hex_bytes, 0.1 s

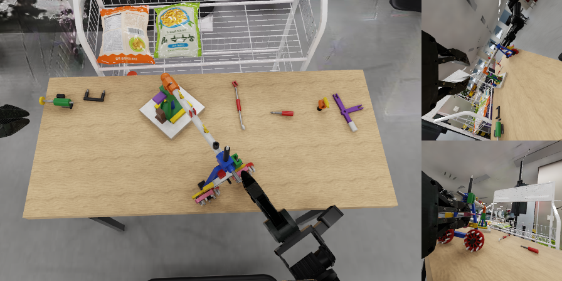R 81 731 214, -57 -5 82, 10 99 12, 8. L -400 606 305, 90 23 38, -44 49 75, 31. Camera 846, 0 92 38, 100 0 0

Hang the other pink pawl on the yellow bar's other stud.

7FF803812800800800FFF800800800800800800ABF
